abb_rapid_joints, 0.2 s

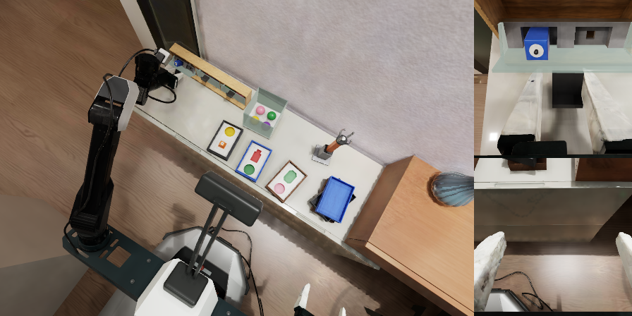R joints -3 0 0 1 0 2, 143 -340 160, 82 -3 -56, -6 -100 -2, 101. L joints 20 120 -84 -34 -23 2, 579 460 34, 80 -6 -59, -7 -100 1, 35. Camera 203 -33 888, 22 13 -97, 50 -87 0
T_ROB_R: MoveAbsJ [-2.6,0.4,-0.2,0.8,0.4,1.8], vmax, fine, tool0;
T_ROB_R: g_MoveTo 101.0;
T_ROB_L: MoveAbsJ [19.8,120.4,-83.7,-34.1,-23.4,1.9], vmax, fine, tool0;
T_ROB_L: g_MoveTo 35.0;

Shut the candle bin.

T_ROB_L: MoveAbsJ [19.2,120.8,-90.9,-27.3,-22.8,1.9], vmax, fine, tool0;
T_ROB_L: g_MoveTo 35.5;
